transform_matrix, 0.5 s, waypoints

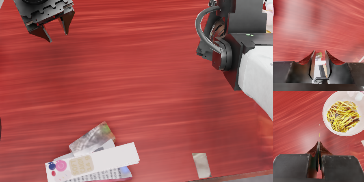R 458 -193 130, 77 -16 -62, -28 -96 -10, 0. L 463 95 156, 32 -4 -95, 40 -90 18, 26. Camera -1 2 690, 53 -7 -84, -3 -100 6
right matrix: 0.579 -0.277 0.767 0.458 -0.248 -0.956 -0.157 -0.193 0.777 -0.099 -0.622 0.130; gripper: 0.000
left matrix: 0.857 0.404 0.321 0.463 0.439 -0.898 -0.042 0.095 0.272 0.177 -0.946 0.156; gripper: 0.026

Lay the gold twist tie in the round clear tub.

right matrix: 0.553 -0.578 0.600 0.494 -0.452 -0.813 -0.367 -0.266 0.700 -0.069 -0.711 0.125
left matrix: 0.857 0.405 0.320 0.464 0.440 -0.897 -0.042 0.096 0.270 0.177 -0.947 0.153
